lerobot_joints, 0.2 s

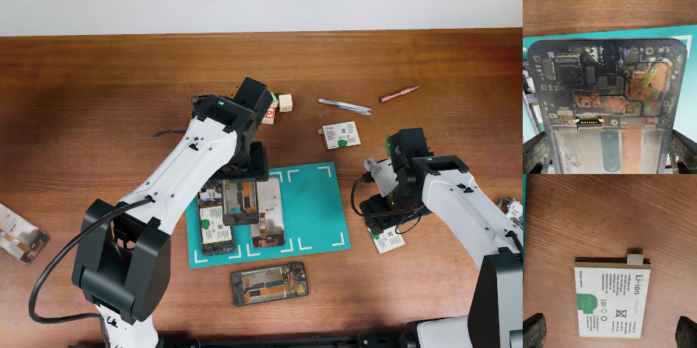R joints 3 91 52 -50 0 -15, 256 -231 56, 0 0 -100, 33 -94 0, 80. L joints -29 111 90 -67 1 -31, 328 70 117, 2 -4 -100, 5 -100 4, 70. Camera 37 46 907, 35 -3 -94, -3 -100 1
{"right_j1.pos": 3.5, "right_j2.pos": 91.1, "right_j3.pos": 52.2, "right_j4.pos": -50.3, "right_j5.pos": 0.0, "right_j6.pos": -15.3, "right_grip.pos": 86, "left_j1.pos": -28.8, "left_j2.pos": 110.7, "left_j3.pos": 90.1, "left_j4.pos": -66.9, "left_j5.pos": 0.7, "left_j6.pos": -31.2, "left_grip.pos": 76}

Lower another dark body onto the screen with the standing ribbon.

{"right_j1.pos": 3.5, "right_j2.pos": 91.1, "right_j3.pos": 52.2, "right_j4.pos": -50.3, "right_j5.pos": 0.0, "right_j6.pos": -15.3, "right_grip.pos": 87, "left_j1.pos": -32.9, "left_j2.pos": 112.7, "left_j3.pos": 96.3, "left_j4.pos": -69.1, "left_j5.pos": -0.2, "left_j6.pos": -36.1, "left_grip.pos": 68}
